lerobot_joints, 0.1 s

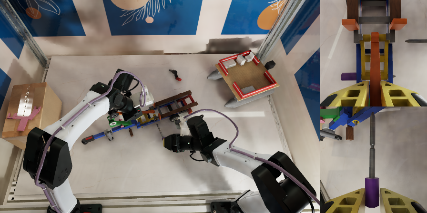R joints 32 88 34 10 -30 37, 256 -43 62, 25 75 -61, 26 -66 -71, 14. L joints -27 109 88 -49 18 39, 366 65 118, 16 -41 -90, -93 -37 1, 10. Camera -37 -10 905, 48 -1 -88, -2 -100 0
{"right_j1.pos": 31.9, "right_j2.pos": 88.1, "right_j3.pos": 33.6, "right_j4.pos": 9.7, "right_j5.pos": -29.9, "right_j6.pos": 36.5, "right_grip.pos": 15, "left_j1.pos": -26.6, "left_j2.pos": 108.8, "left_j3.pos": 87.8, "left_j4.pos": -48.7, "left_j5.pos": 17.5, "left_j6.pos": 39.1, "left_grip.pos": 11}

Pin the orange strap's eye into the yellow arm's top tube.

{"right_j1.pos": 31.7, "right_j2.pos": 87.9, "right_j3.pos": 33.6, "right_j4.pos": 9.5, "right_j5.pos": -29.9, "right_j6.pos": 36.4, "right_grip.pos": 0, "left_j1.pos": -26.5, "left_j2.pos": 109.1, "left_j3.pos": 86.3, "left_j4.pos": -46.8, "left_j5.pos": 17.7, "left_j6.pos": 39.1, "left_grip.pos": 0}
